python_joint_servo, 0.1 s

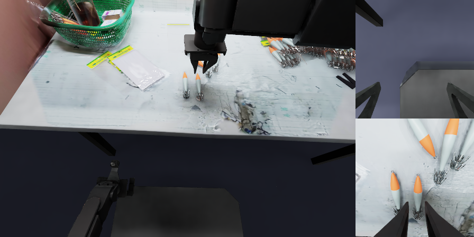R joints -83 16 96 -90 -107 -70 65, 578 -44 57, 0 1 -100, 5 -100 -1, 23. L joints -21 -7 1 76 7 -3 -35, 303 255 -346, 35 -1 -94, -1 -100 1, 99. Torso joints 140. Base. Camera 220 22 400, 48 -1 -88, 2 -100 2
right.servo_j([-1.442, 0.274, 1.668, -1.564, -1.859, -1.222, 1.139])
right.gripper.move(0.023)
left.servo_j([-0.363, -0.125, 0.015, 1.324, 0.118, -0.054, -0.612])
left.gripper.move(0.099)
torso.move(0.140)
base.move(0.000, 0.000, 0.000)

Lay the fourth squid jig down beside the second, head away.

right.servo_j([-1.455, 0.274, 1.686, -1.431, -1.859, -1.121, 1.174])
